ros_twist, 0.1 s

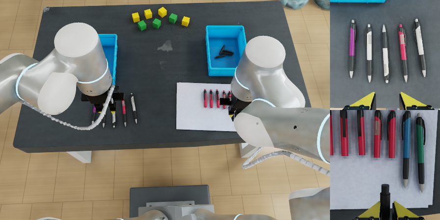R 410 -224 87, 0 0 -100, -7 -100 0, 9. L 419 239 138, 0 0 -100, 0 -100 0, 23. Camera 72 58 967, 38 -3 -92, -3 -100 1

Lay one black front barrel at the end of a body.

right_twist: {linear: {x: 0.033, y: -0.002, z: -0.059}, angular: {x: -0.30, y: 0.02, z: 0.02}}
right_gripper: {position: 0.000}
left_twist: {linear: {x: 0.000, y: 0.000, z: 0.000}, angular: {x: 0.00, y: 0.00, z: 0.00}}
left_gripper: {position: 0.023}
